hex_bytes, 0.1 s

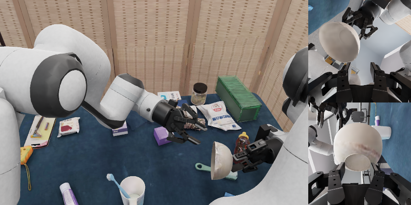R 269 663 471, -94 3 -33, 4 100 -1, 48. L 145 591 526, 80 5 -60, 38 -82 43, 38. Camera 850, 1 66 75, 100 -1 0

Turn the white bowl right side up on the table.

8007F88208287FF7E5E6F7FB7FC8028008008008E8
